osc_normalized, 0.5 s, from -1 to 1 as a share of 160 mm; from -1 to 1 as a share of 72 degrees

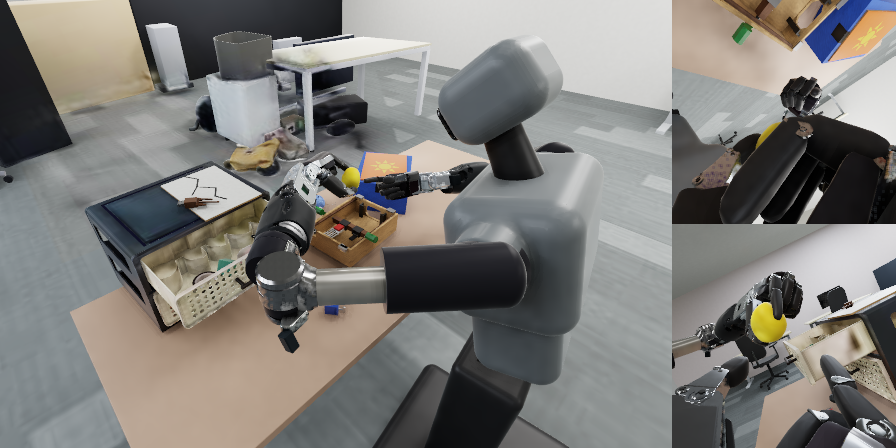R 331 -59 249, 30 92 26, 89 -17 -43, 57, tips 23 5 163, 10 74 151, -2 34 79, -16 33 80, -26 24 71. L 343 25 282, -25 -78 -57, 67 -57 48, 34, tips -23 17 163, -10 62 148, 2 34 81, 17 33 81, 27 23 72. Camera -56 613 679, 49 -64 -59, -80 -61 0

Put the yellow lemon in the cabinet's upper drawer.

[0.000, 0.000, -0.002, 0.000, 0.000, 0.000, -0.23, 0.000, 0.000, 0.000, 0.000, 0.000, 0.000, 0.000, 0.000, 0.000, 0.000, 0.000, 0.000, 0.000, 0.000, 0.000, 0.106, 0.291, 0.612, 0.002, 0.002, -0.001, 1.00, 0.000, 0.000, 0.000, 0.000, 0.000, 0.000, 0.000, 0.000, 0.000, 0.000, 0.000, 0.000, 0.000, 0.000, 0.000]
